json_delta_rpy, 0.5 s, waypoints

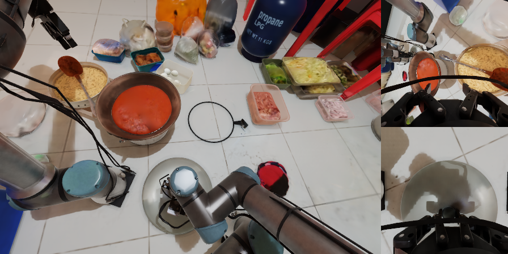R 66 0 54, 0 0 -100, 0 100 0, 39. L 411 577 331, -16 -50 -85, 26 81 -53, 88. Camera 2 14 773, 47 3 -88, 29 -95 12

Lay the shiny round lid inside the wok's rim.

{"right": {"position": {"x": 1.5, "y": -0.4, "z": 70.2}, "rotation": {"roll": -0.1, "pitch": 0.0, "yaw": 0.0}, "grip": 0.00}, "left": {"position": {"x": 0.0, "y": 0.0, "z": -0.3}}}
